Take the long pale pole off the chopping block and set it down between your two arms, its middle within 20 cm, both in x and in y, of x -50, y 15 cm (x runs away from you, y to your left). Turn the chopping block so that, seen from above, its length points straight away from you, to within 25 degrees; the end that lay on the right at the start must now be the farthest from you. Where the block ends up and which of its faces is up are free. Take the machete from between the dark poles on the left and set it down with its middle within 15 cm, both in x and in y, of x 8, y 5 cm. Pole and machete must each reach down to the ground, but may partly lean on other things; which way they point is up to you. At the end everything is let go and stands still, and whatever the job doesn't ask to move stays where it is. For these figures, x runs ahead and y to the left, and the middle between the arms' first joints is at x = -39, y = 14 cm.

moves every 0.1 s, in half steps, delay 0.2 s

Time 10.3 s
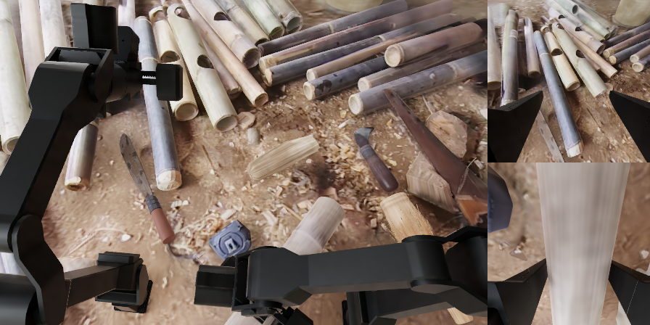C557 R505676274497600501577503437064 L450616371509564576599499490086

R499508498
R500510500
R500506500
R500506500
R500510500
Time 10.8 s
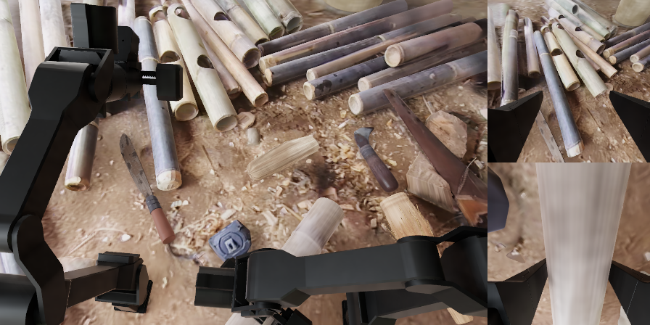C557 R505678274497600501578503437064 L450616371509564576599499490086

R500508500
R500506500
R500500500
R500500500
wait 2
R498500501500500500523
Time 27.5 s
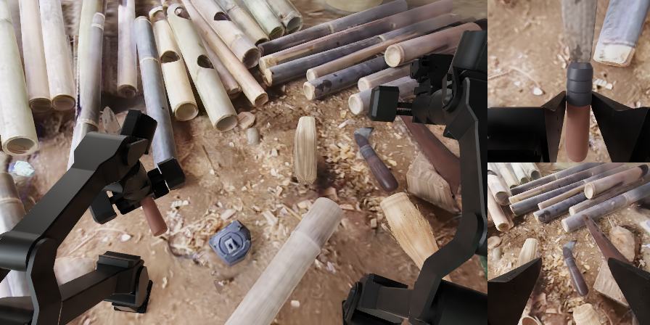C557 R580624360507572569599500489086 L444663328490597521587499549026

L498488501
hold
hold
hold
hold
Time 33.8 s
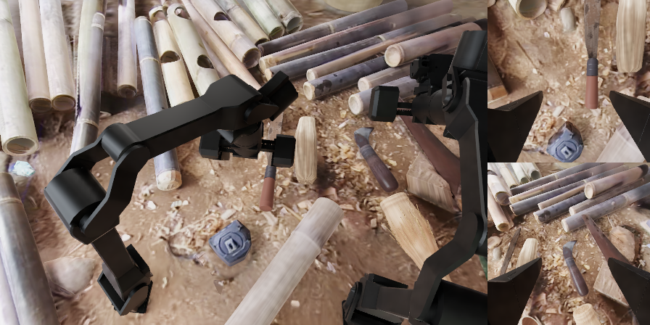C557 R580624360507572569599500489086 L501654347505597525599499484086

hold
hold
hold
hold
hold
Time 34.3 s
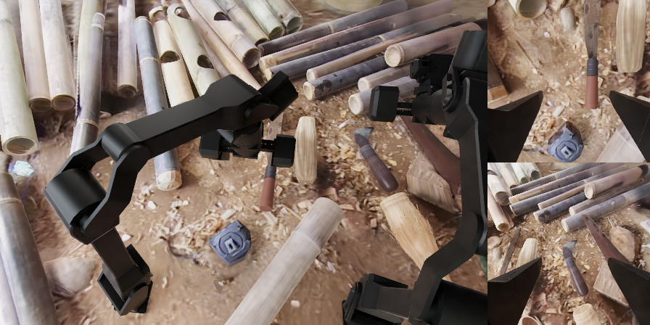C557 R580624360507572569599500489086 L501654347505597525599499484086

done
